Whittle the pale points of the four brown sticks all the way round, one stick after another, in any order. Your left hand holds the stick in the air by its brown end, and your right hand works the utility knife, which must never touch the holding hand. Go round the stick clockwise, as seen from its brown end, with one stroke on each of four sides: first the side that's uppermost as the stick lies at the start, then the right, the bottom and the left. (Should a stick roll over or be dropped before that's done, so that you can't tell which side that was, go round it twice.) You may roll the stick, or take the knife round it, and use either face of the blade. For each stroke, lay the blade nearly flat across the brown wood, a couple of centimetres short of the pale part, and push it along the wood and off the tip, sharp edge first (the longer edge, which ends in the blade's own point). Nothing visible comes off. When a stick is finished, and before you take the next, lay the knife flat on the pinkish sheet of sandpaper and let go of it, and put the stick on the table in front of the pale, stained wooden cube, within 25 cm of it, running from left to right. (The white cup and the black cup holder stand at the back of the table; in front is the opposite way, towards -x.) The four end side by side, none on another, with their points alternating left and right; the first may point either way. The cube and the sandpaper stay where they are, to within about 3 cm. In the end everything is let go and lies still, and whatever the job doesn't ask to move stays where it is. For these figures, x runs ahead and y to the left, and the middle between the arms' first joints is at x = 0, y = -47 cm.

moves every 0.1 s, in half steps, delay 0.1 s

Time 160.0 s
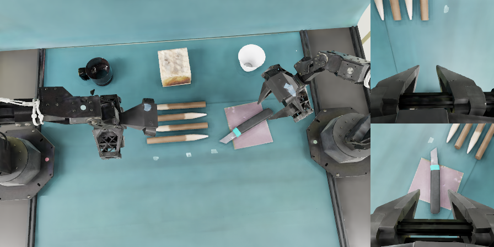C574 R549710320451582470448500585046 L452709303505600500504500400028

R491470511 L479494497
R491480511 L487500498
R490488509 L492504500
R490490509 L494504500
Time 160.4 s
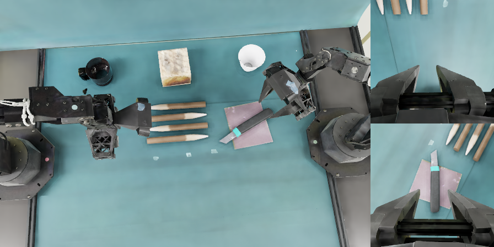C574 R549708320452582470447500585046 L450707303505600500504500400028

R491490511 L494506500
R492492510 L494506500
R495498507 L494504500
R497500503 L497504500
